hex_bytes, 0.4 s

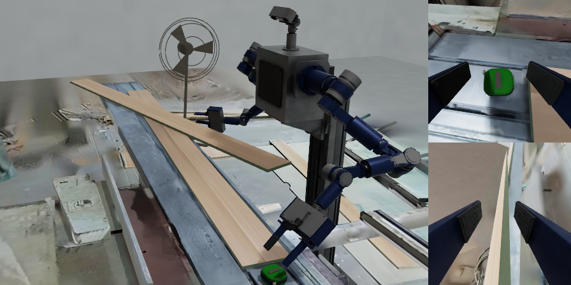R -103 822 2700, -90 4 43, 14 97 20, 49. L 187 772 1157, -68 64 -35, -46 0 89, 86. Camera 865, 0 34 94, 100 0 0

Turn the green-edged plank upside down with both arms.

78690A850851780A9A6C5800800800800800800000
